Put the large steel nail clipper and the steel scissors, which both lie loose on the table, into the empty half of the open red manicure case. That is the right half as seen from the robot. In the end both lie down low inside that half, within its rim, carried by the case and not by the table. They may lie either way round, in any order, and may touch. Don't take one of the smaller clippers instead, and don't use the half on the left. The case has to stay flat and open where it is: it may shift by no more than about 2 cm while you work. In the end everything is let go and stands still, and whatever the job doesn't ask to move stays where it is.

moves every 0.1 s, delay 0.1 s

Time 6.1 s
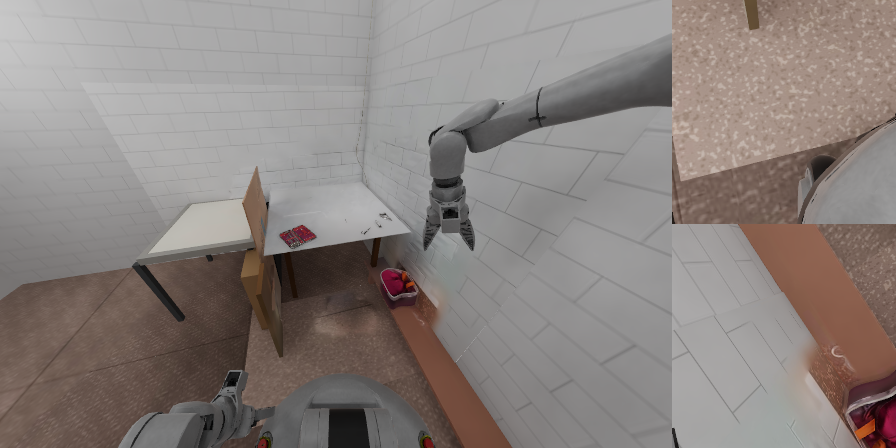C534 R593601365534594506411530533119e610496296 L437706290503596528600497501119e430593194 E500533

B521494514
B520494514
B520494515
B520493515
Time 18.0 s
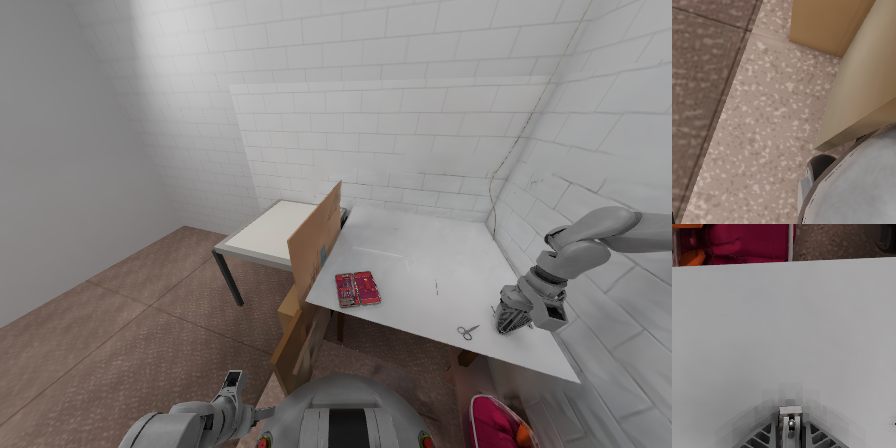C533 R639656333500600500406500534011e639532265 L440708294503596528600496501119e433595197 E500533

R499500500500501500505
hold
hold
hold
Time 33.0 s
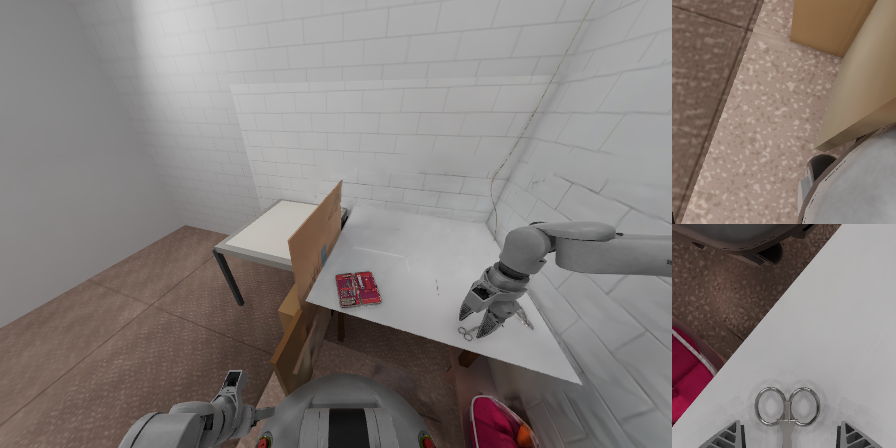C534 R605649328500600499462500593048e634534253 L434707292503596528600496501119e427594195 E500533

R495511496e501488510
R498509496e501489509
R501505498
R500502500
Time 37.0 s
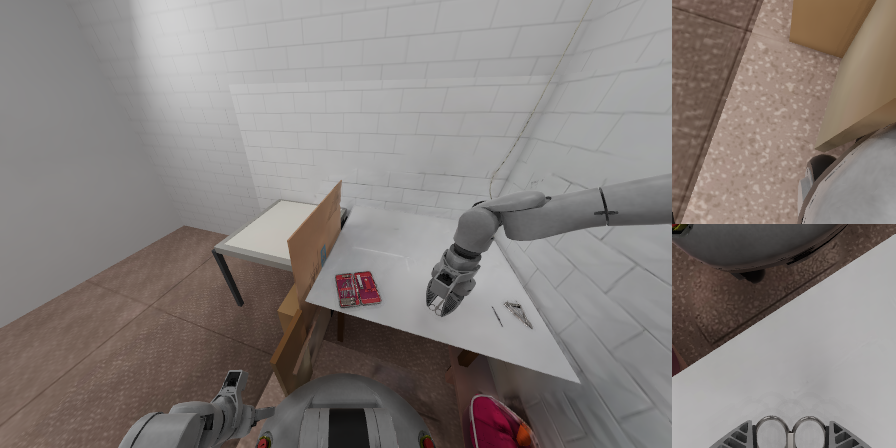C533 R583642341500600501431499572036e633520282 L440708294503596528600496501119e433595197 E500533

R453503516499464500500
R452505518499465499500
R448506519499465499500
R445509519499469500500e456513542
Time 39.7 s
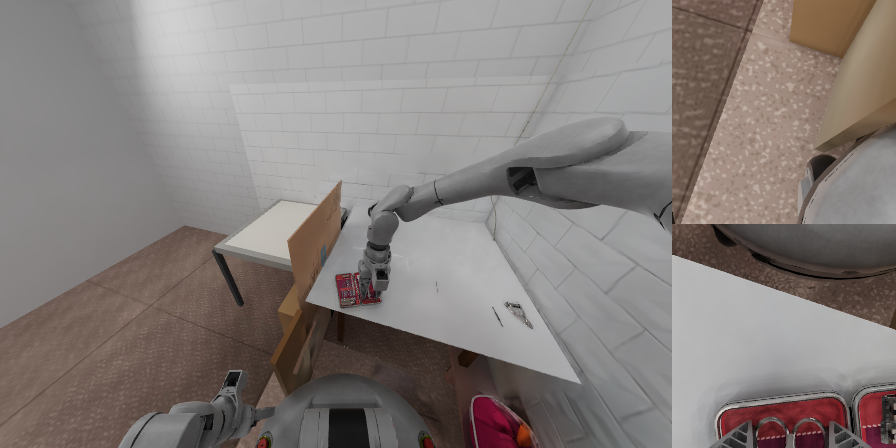C533 R536654359499600500400499498036e596529317 L440708294503596528600496501119e433595197 E500533

R504503503
R504502503500500499514
R504502502500500499506
R503501500
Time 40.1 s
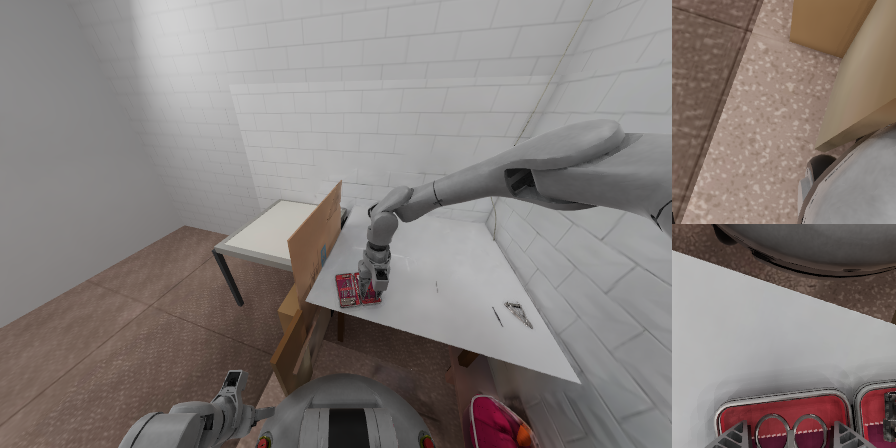C533 R536655360500600500400500498043e595529317 L440708294503596528600496501119e433595197 E500533

R503501500
R503501500
R503501501
R502500501
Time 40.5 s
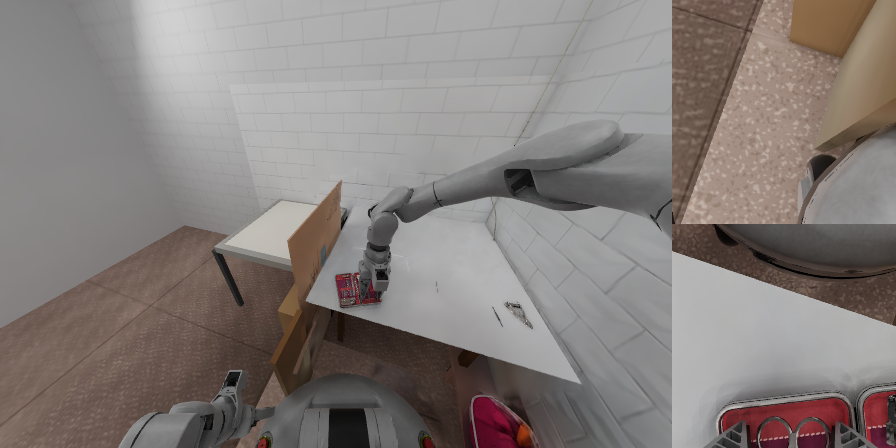C533 R536655360500600500400500498042e595529317 L440708294503596528600496501119e433595197 E500533

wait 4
R500491501
R500483501
R498466498510500501500
R497452497520500501500
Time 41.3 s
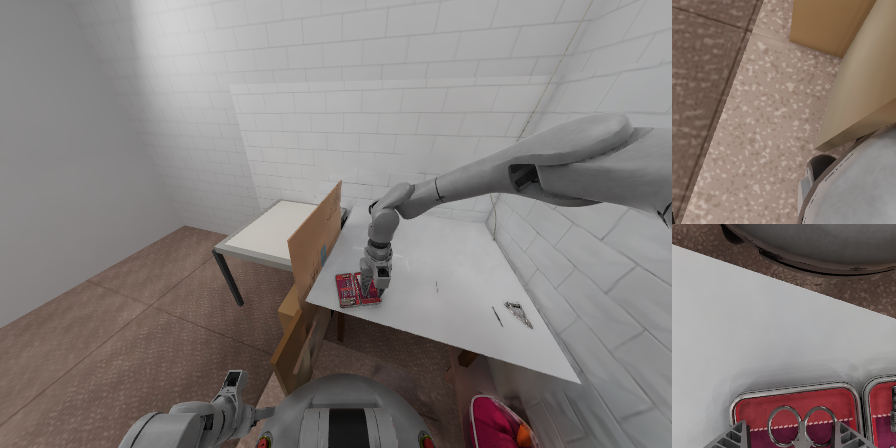C533 R538652360501600500400501498042e596528317 L440708294503596528600496501119e433595197 E500533

R499447498527500501515
R498449498530500502515
R497464496519501502510e522489482
R496476494507501502500e511496491
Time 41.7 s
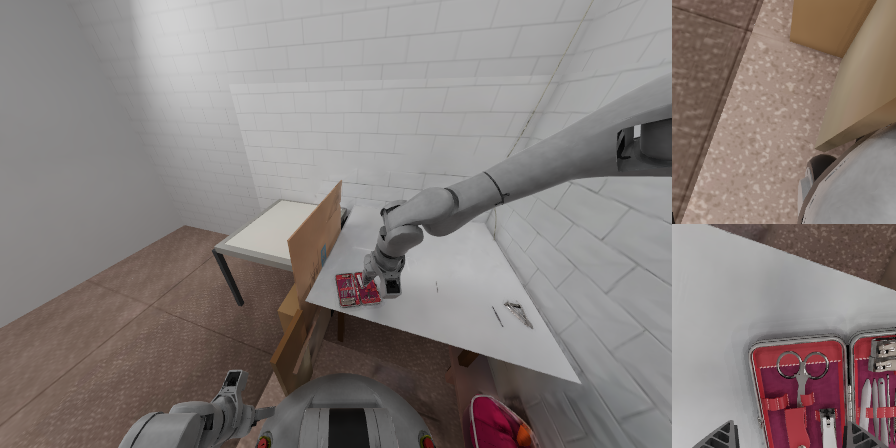C533 R538634359501594535400502497055e610513308 L440708294503596528600496501119e433595197 E500533

R498489499
R498495501
R498498501
R498498500
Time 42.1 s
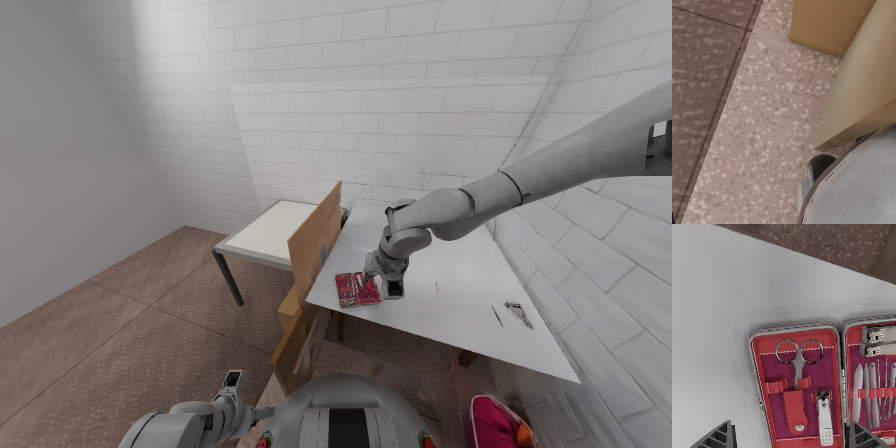C533 R538629358500591540400500498058e613512306 L440708294503596528600496501119e433595197 E500533

R498498500
R498498501
hold
hold
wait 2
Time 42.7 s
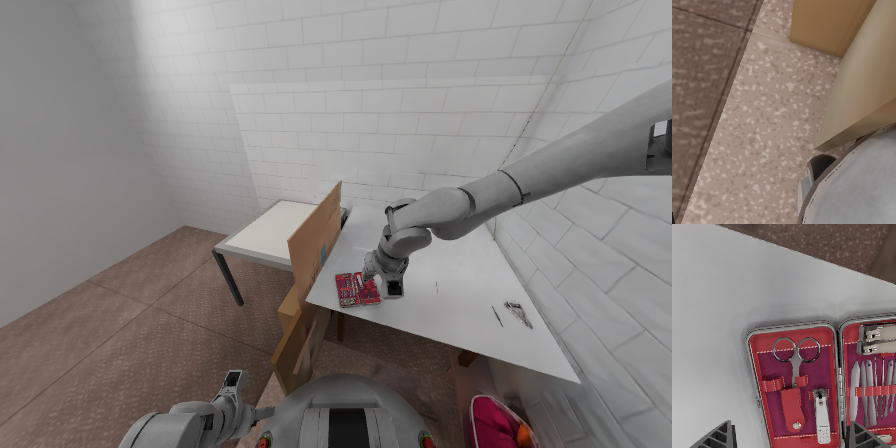C533 R537629358499591541400500498058e613512306 L440708294503596528600496501119e433595197 E500533

hold
hold
hold
hold
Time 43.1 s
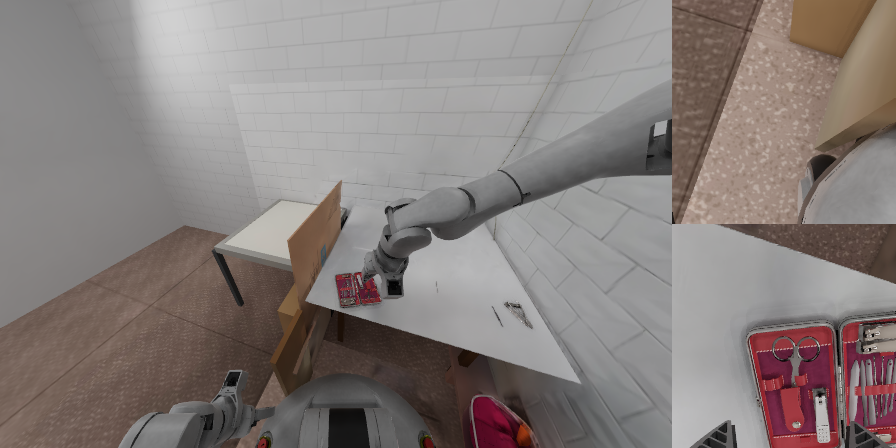C533 R537628358499591541400500498058e613512306 L440708294503596528600496501119e433595197 E500533

hold
hold
hold
hold
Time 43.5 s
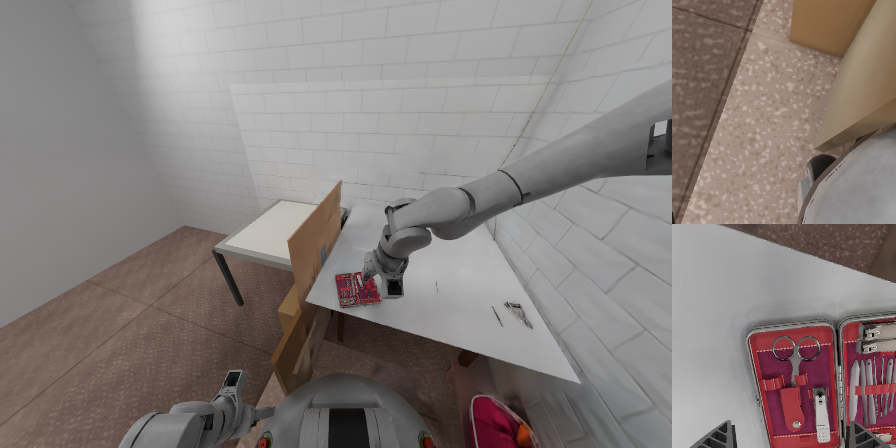C533 R537628358499591541400500498058e613512306 L440708294503596528600496501119e433595197 E500533

hold
hold
hold
hold
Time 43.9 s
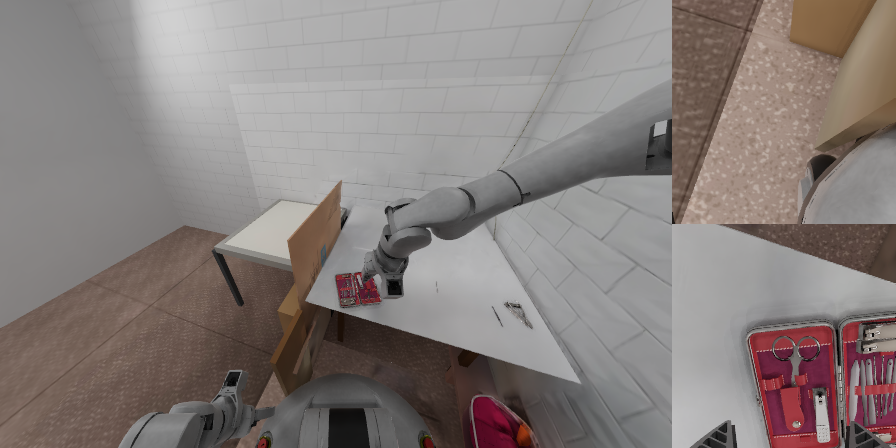C533 R537628358499591541400500498058e613512306 L440708294503596528600496501119e433595197 E500533

done
